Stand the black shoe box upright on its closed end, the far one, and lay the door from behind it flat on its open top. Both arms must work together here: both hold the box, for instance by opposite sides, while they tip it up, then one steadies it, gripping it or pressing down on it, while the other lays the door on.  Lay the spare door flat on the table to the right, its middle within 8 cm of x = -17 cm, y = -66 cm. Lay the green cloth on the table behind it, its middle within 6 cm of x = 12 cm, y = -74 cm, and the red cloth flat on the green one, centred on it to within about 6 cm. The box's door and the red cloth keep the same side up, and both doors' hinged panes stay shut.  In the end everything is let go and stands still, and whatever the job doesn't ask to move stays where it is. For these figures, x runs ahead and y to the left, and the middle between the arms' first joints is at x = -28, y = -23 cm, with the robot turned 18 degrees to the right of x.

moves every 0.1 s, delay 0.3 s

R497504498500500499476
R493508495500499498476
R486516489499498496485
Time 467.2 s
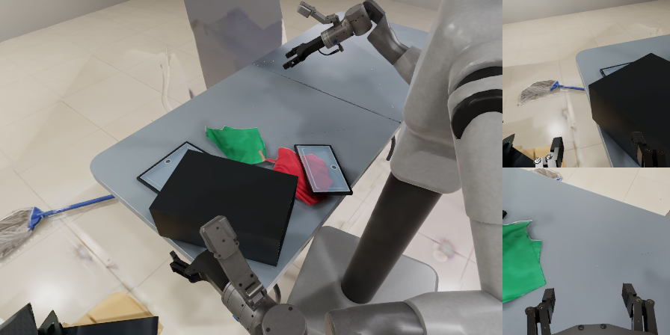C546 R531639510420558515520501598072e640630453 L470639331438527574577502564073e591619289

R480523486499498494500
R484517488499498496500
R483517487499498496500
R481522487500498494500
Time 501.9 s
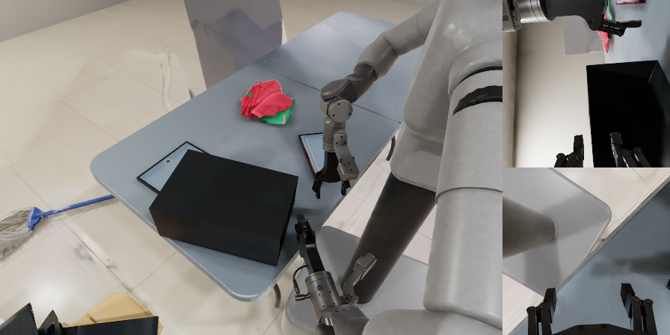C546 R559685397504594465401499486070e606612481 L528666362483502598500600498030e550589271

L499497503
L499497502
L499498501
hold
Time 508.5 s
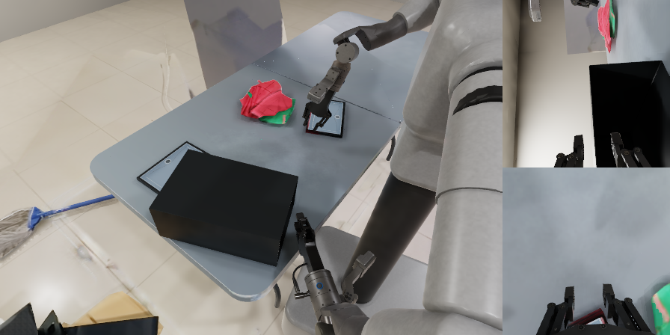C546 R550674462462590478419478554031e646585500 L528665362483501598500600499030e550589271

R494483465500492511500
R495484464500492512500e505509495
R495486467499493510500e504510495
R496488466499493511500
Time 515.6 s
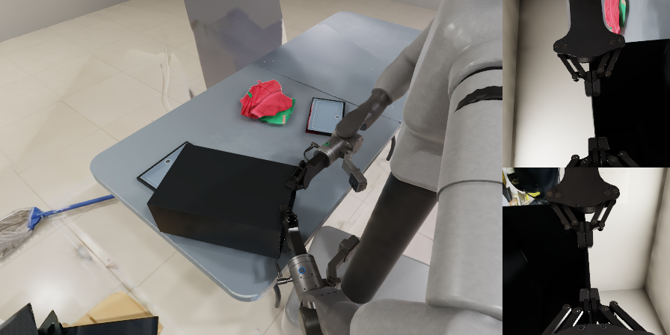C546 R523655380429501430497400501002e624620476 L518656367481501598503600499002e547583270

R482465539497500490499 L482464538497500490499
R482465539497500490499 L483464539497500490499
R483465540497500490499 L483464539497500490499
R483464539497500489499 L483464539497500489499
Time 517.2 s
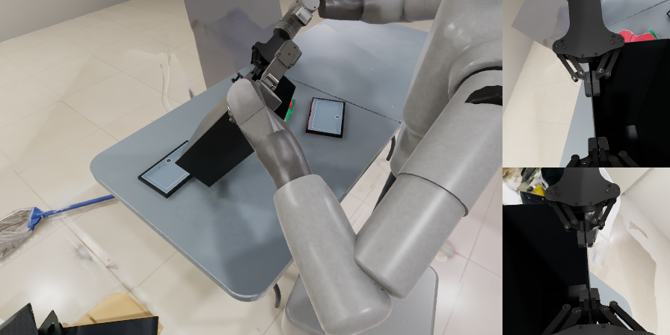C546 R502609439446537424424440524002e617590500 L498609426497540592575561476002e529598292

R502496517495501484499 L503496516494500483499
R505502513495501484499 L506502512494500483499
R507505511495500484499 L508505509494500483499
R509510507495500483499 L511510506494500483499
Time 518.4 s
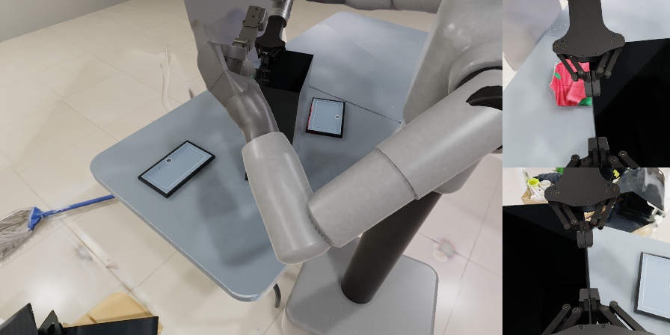C546 R510611451472547416405498531002e608581501 L505611439524550583595503470002e519604315

R499505502 L501506500
R498507501 L501507500
R498505501 L501506499
R498503501 L501504499
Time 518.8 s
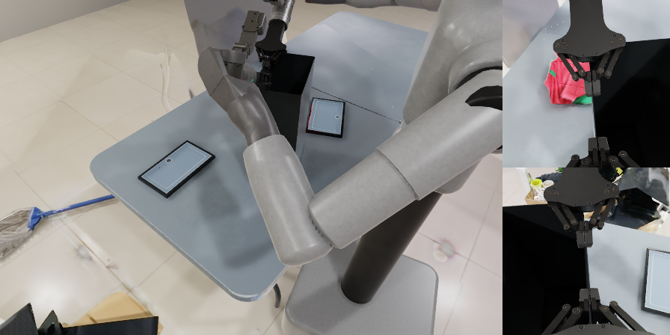C546 R511613451473547416405501531002e608579502 L506613438526551582596500470002e519605315

R498502501e498494501 L500502499
R498502501e498494501 L500502499
R499502501 L501502500
L502502500
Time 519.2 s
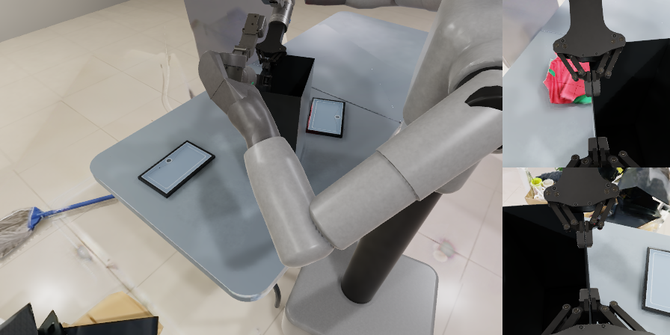C546 R511614451473547416405501531002e608579502 L506614438525550583596500471002e520605315

L501502500
L501502500
L502502500
L502502500
L501501500
hold
L502501500
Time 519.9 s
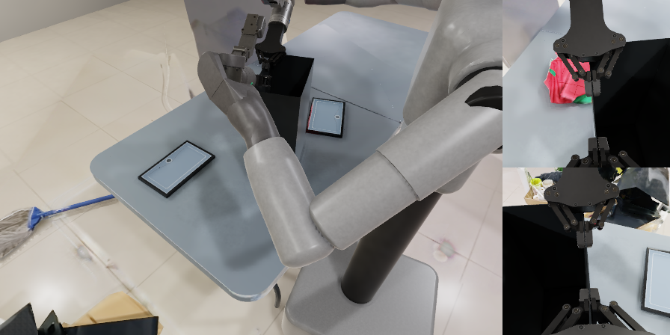C546 R510614451473547416405501531002e607578502 L505615438526550583596500471002e520605315

L502501500
R500501501500500500523 L501501500499501500523
R500501501500500500523 L501501500499501500523
R501500500500499500516 L499499500500500500517
R501499499 L497497500
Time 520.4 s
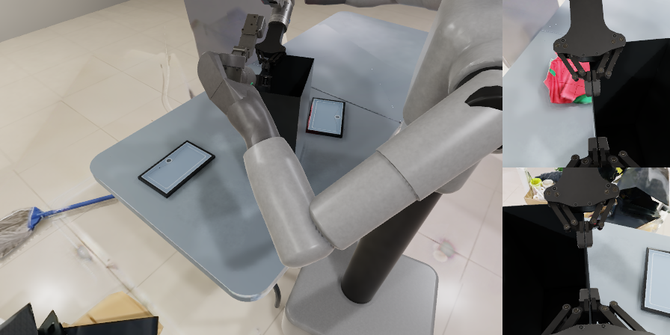C546 R510615451473547416405501531005e607578502 L506615438526551582595500470005e520605315

R501498498 L497497500
R501498498 L498498500
R501499498
R501494498500500500513 L499495500500500500512
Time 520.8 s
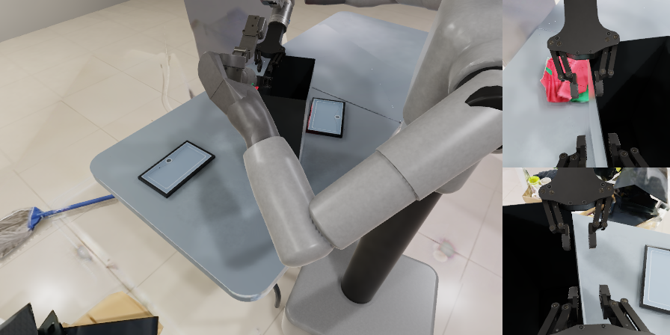C546 R510615452472547416405501532023e607578502 L506615438527551582595499469024e519605315

R500488498500500500513 L500491500500500500512
R501478501499501500508 L500480500500500500507
R503471503 L501470500
R513479507496504503464 L490473500501497501465
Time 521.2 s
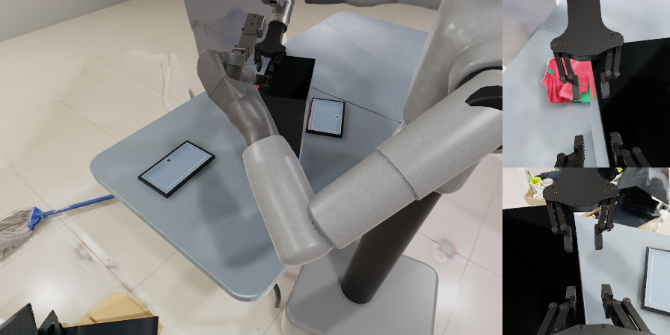C546 R510614451473547416405501531031e608578502 L506614438526551582595499470032e519604316

R522489510493508505464e542494509 L480482498500493500465
R526501513493509504478e546495507 L471497496499490500478
R525504511494507503500 L466505496499488500500
R524505509493507502500 L465511495498488499500
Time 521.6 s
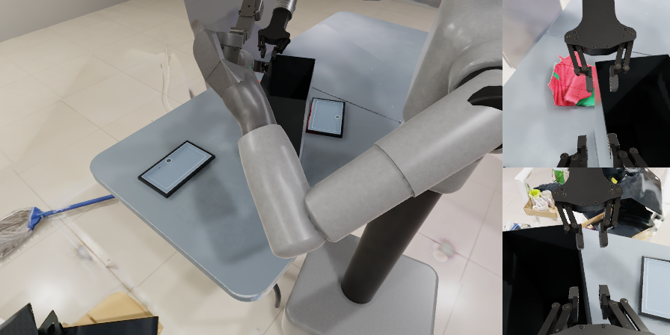C546 R513604452468542415406500535012e614575504 L503605438524551583596499473013e517602317

R515503506496504501500 L479508497499493499500
R515504506496504502500 L480508497499493499500
R519501507494506504500 L472511496499490500500
R524505511493508502500 L466513495498488500500
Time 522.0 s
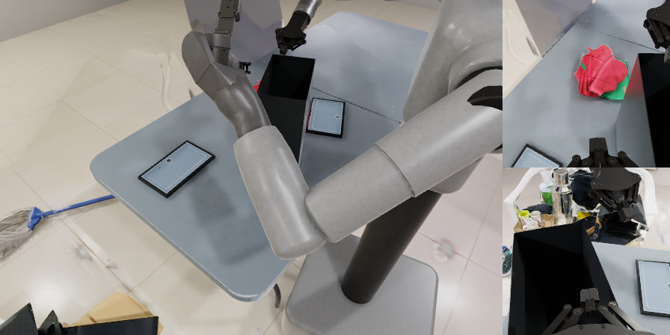C546 R523605456457532415411499545000e630574506 L490606436511553584599498488000e517602317

R515503506496505501500 L481509498499493499500
R516505506496505501500 L482511498499493499500
R520502508494506503500 L474516497499489499500
R523506510494507502500 L472518496499489499500
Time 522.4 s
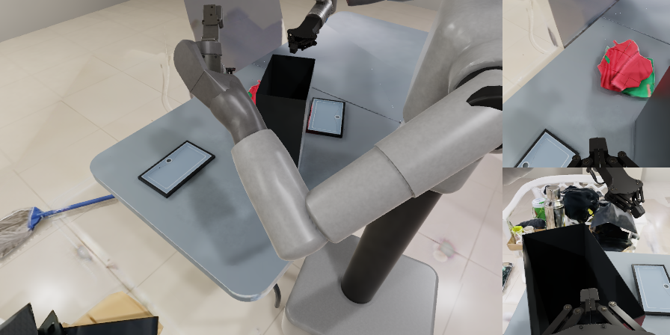C546 R530605459449523417415499552000e640572505 L479610435499554584600498502000e518604317

R513504505496504501500 L475521497499489499500e503505502
R505504502 L474524497498488499500e504506503
L479525497498491499500
L481526499499491499500
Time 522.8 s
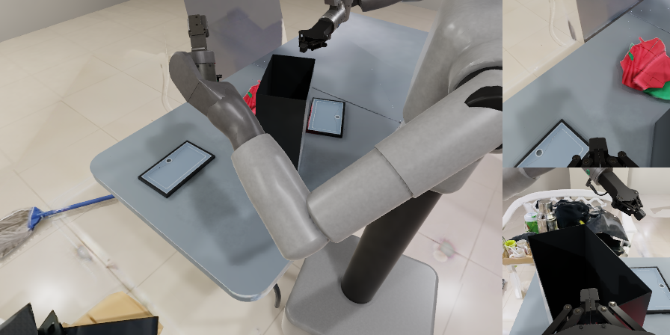C546 R536605462442514420419500559000e648569503 L468615434487555583599498517000e519606319

L480529498499489499500
L484528499499491499500
L486530500499492499500
L486533500499491499500
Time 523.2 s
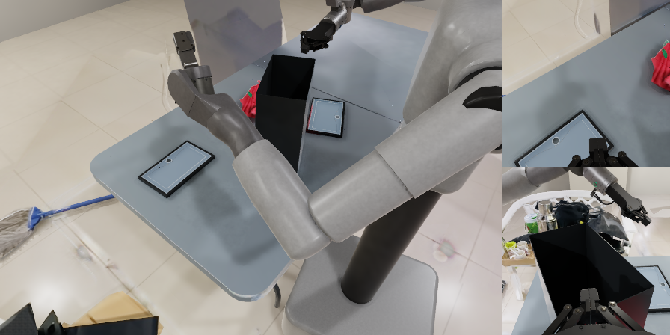C546 R537606462442514420419500559000e649568503 L458625433475556579595498532000e521609321

L488534500499491499500
L490534500499492499500
L492536500499492499500
L492538500499491499500
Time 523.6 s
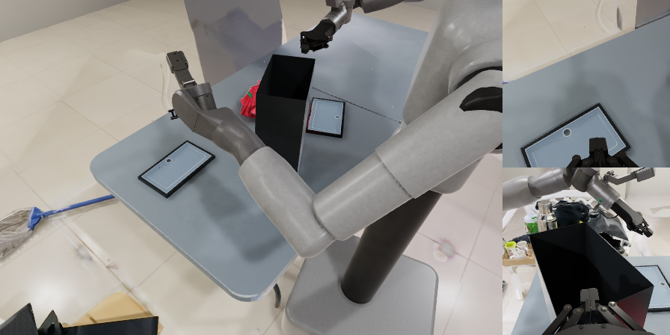C546 R537606462442514420419501559000e649568503 L451637433465558574589498545000e525614325

L497524501499495499500
L497524501499496499500
L492530500499493500500
L493539500499492499500
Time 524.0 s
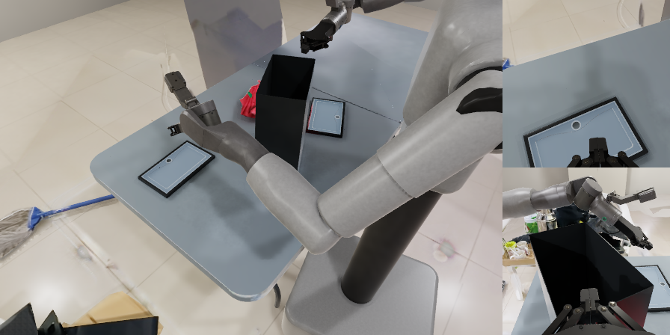C546 R537606462442514420419501559000e649568503 L447650433457559568584498555000e529619330

L497525500499495499500
L497524500499495499500
L493530501499493500500
L493538500499492499500
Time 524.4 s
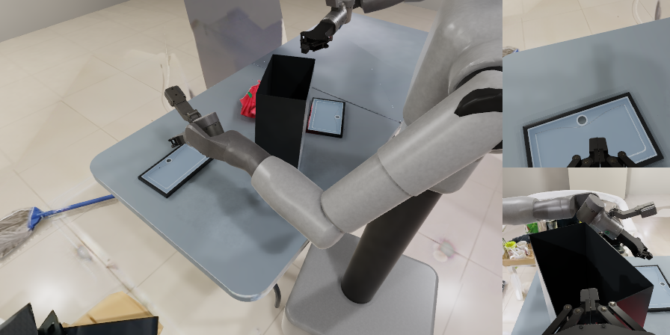C546 R537606462442514420419501559000e649568503 L444661433451560563578499562000e532621334

L497525500499495499500
L496524500499495499500
L493527501500494500500
L495530501499494499500
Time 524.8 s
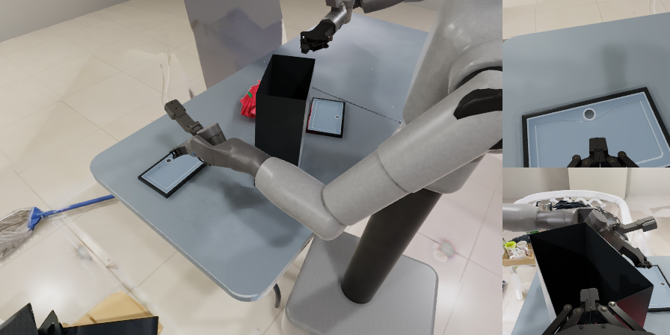C546 R537606462442514420419501559000e649568503 L441673433445561557572499570000e534623340

L497517501499497500500
L497512502500498500500
L497514502
L499515502499498500500
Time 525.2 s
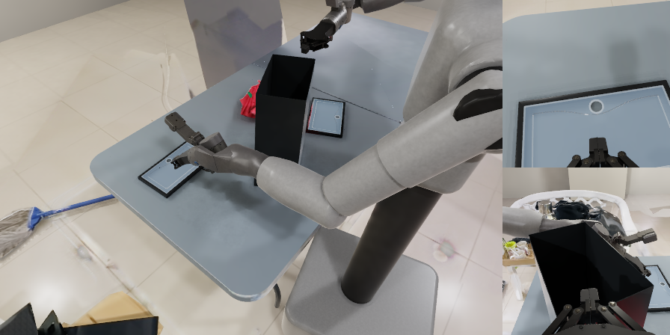C546 R537606462442514420419501559000e649568503 L439683433441562552566499575000e535622346

L499512502
L499506503
L500505502
L500505503
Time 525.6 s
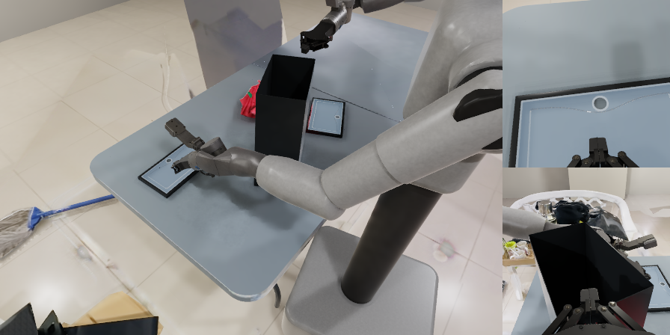C546 R537606462442514420419501559000e649568503 L437688433440562550564500577000e534621349

L501506503
L500506502
L501506503
L501506503
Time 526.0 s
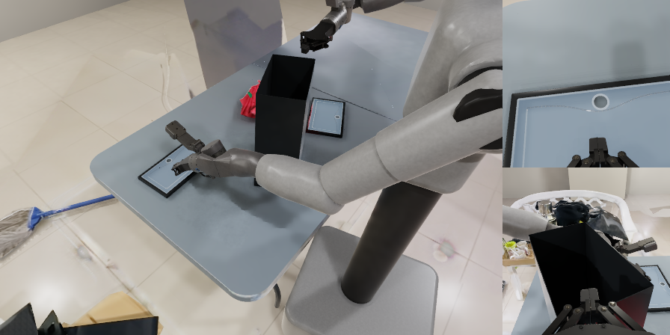C546 R537606462442514420419501559000e649568503 L437691433439562550564500577000e534620351

L502505501e496497500
L503504500e497498497
L502504498
L502504498
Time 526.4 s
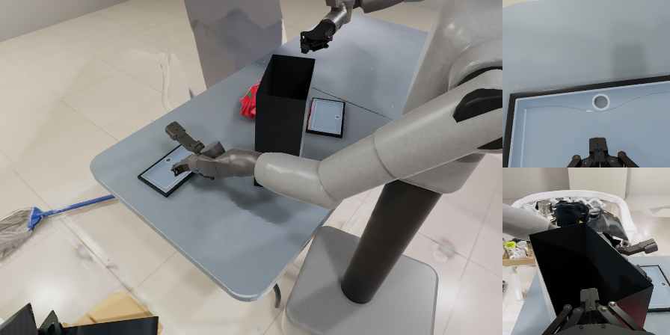C546 R537606462442514420419501559000e649568503 L436692434439561551563500577000e533619353

L502504498
L502504498
L502504498
L502504498
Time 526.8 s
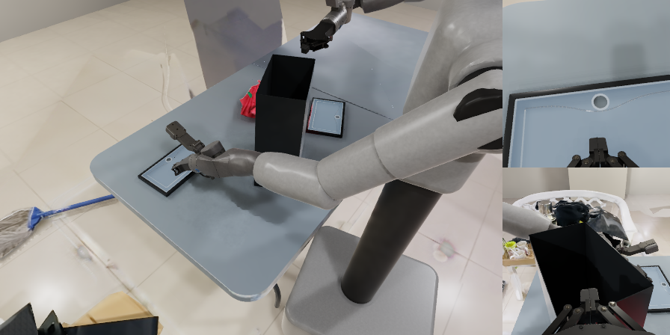C546 R537606462442514420419501559000e649568503 L436692435439561551564500577000e532619352

L502504498
L502504498
L502504498
L502504498
L502504498
L502504498
L502504498
L503504495
L504504492
L506504483
L508504475
L509504467
L511504463
L512504461
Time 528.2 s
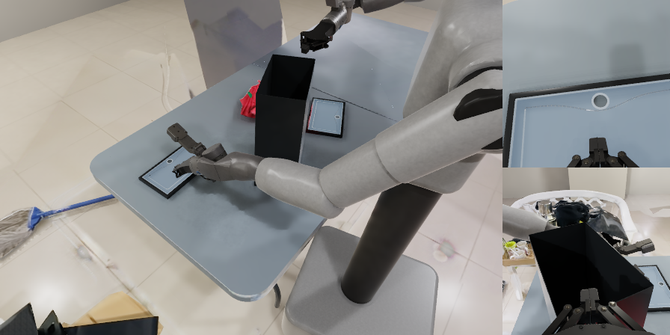C546 R537606462442514420419501559000e649568503 L438692431439561551565500576000e534621347

L512504462
L512504462
L513504462
L513504462
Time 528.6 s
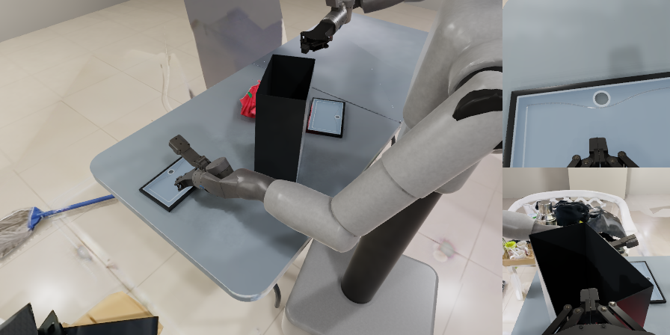C546 R537606462442514420419501559000e649568503 L442692417439561551564500577000e539626333

L513505463
L513505463
L513504462
L513505462
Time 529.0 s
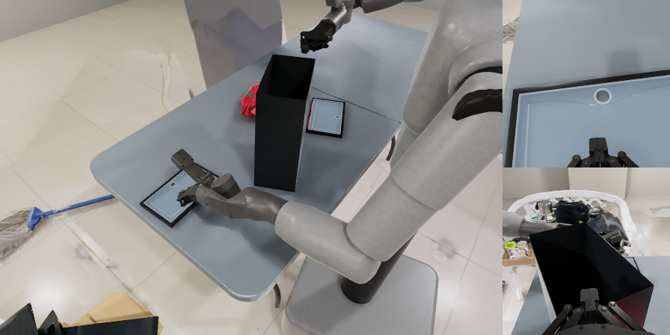C546 R537606462442514420419501559000e649568503 L446692403439561551564500577000e544627319

L513505462
L513504464
L513502465
L508493477499500498540
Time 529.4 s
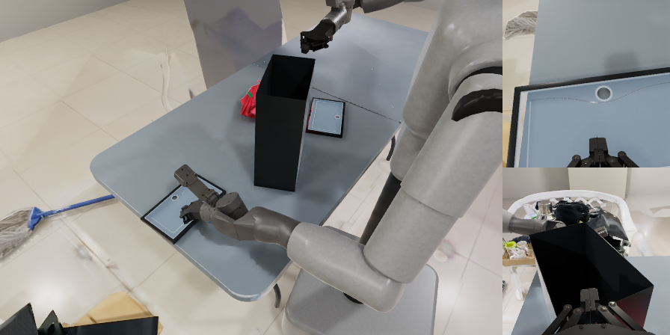C546 R537606462442514420419501559000e649568503 L450692389439561551564500577000e550626307

L502484489499500498540e506497491
L488484508497499497540e491502510
L475485523497499496540
L471484528498499497528
